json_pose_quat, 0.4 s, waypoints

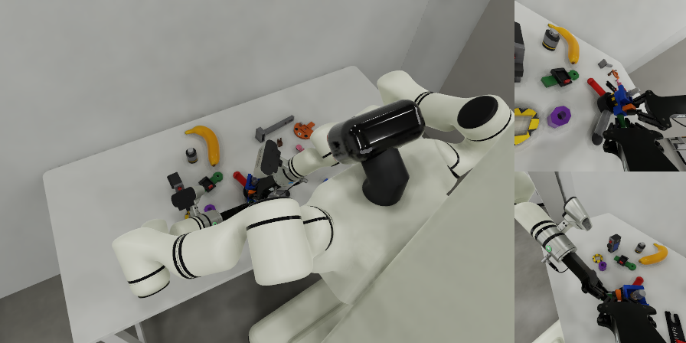R 304 91 102, 36 44 -82, 78 -63 1, 11. L 286 121 79, 20 -82 -53, -42 -56 71, 17. Camera -176 348 1035, 48 -27 -83, -49 -87 0
{"right": {"position": [0.304, 0.091, 0.102], "rotation": [0.125, -0.861, -0.413, -0.269], "gripper": 0.011}, "left": {"position": [0.286, 0.121, 0.079], "rotation": [0.445, 0.863, -0.144, 0.192], "gripper": 0.017}}

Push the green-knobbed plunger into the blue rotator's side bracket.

{"right": {"position": [0.304, 0.090, 0.105], "rotation": [0.130, -0.861, -0.411, -0.269], "gripper": 0.000}, "left": {"gripper": 0.000}}
